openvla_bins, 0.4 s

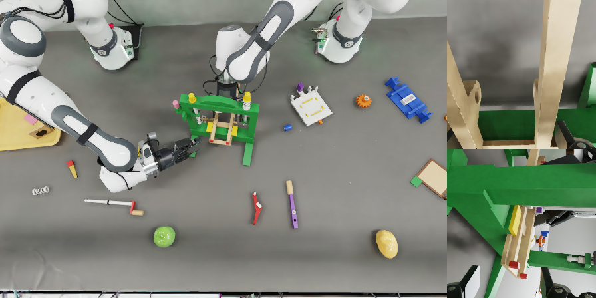R -98 -18 1019, 85 -38 37, 19 -43 -88, 60. L 7 -120 1080, -4 75 67, 99 13 -9, 85. Camera 1061, -4 -32 -95

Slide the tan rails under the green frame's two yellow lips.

128 128 128 128 128 128 180 123 129 128 128 128 128 255
